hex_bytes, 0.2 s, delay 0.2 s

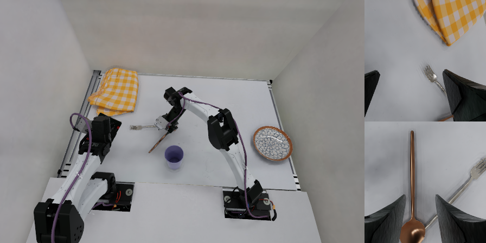R -81 853 474, -58 66 -47, -76 -24 60, 43. L -328 802 451, -36 58 73, 50 -54 67, 96. Camera 914, 2 85 53, 100 -2 0

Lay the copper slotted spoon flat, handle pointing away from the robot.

80C7FF8078097FE80090D800800800800800800000
